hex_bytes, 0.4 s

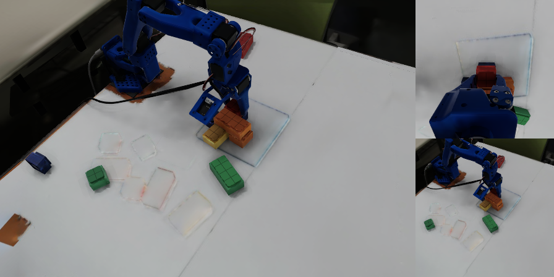R -2 498 443, 1 100 1, 75 -1 -66, 30. Camera 536, -9 80 59, 99 11 0

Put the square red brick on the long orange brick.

81B7BB7B28887EA802A47
